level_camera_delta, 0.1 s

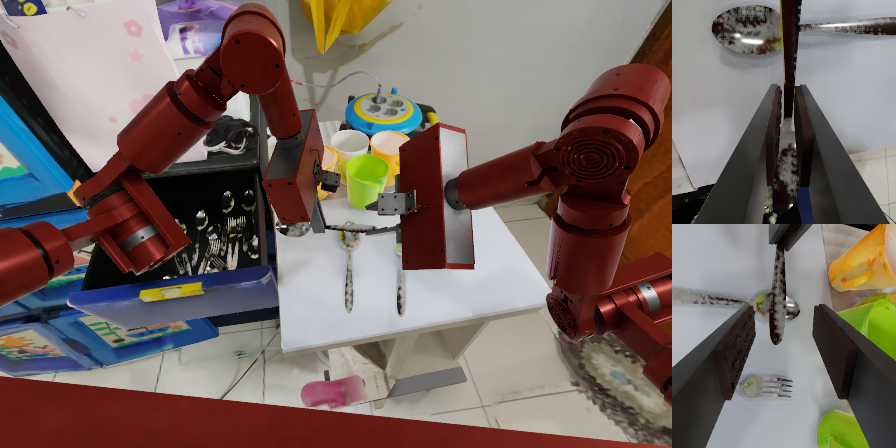R 60 375 334, -43 77 47, 1 -51 86, 35. L -31 417 362, 18 98 -2, -9 0 -100, 7. Base. Head 6 49. Camera 493, 0 75 66, 100 0 0

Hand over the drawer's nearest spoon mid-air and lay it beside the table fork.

R488517508501505498501 L500500500500500500494 B500500500
